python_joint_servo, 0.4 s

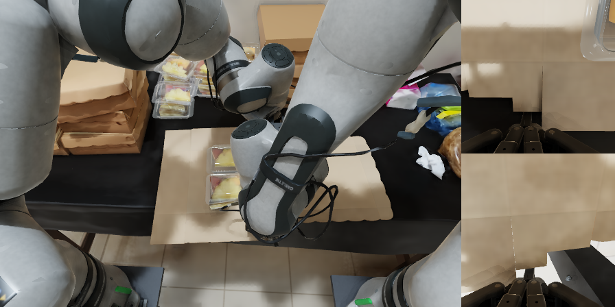R joints 29 16 20 -159 -6 155 53, 158 -84 -2, -25 -22 -94, 7 -98 21, 0. L joints -35 37 -1 -116 34 162 108, 518 -61 17, 26 2 -97, -7 100 0, 0. Camera -101 -5 724, 59 5 -81, 5 -100 -3
right.servo_j([0.509, 0.274, 0.350, -2.778, -0.108, 2.698, 0.917])
right.gripper.move(0.000)
left.servo_j([-0.606, 0.646, -0.016, -2.016, 0.593, 2.819, 1.889])
left.gripper.move(0.000)

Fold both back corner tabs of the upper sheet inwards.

right.servo_j([0.499, 0.267, 0.324, -2.784, -0.137, 2.701, 0.902])
left.servo_j([-0.611, 0.640, -0.029, -2.017, 0.582, 2.806, 1.888])
